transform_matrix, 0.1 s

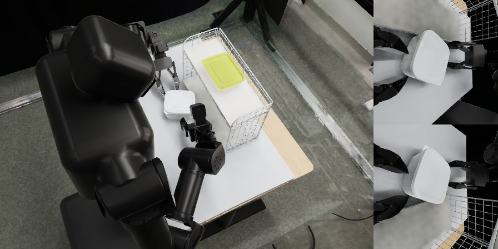R 308 129 35, 8 81 -58, 99 -11 -1, 47. L 290 288 35, -7 -82 -57, -100 9 -1, 46. Camera 14 -466 1116, 22 46 -86, 91 -42 0
right matrix: 0.066 0.994 0.083 0.308 0.571 -0.106 0.814 0.129 0.818 -0.007 -0.575 0.035; gripper: 0.047
left matrix: -0.059 -0.995 -0.075 0.290 -0.562 0.095 -0.822 0.288 0.825 -0.006 -0.565 0.035; gripper: 0.046

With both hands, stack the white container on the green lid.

right matrix: 0.059 0.995 0.083 0.308 0.574 -0.102 0.813 0.141 0.817 -0.001 -0.577 0.032; gripper: 0.045
left matrix: -0.060 -0.995 -0.085 0.288 -0.565 0.104 -0.818 0.277 0.823 -0.001 -0.568 0.033; gripper: 0.045
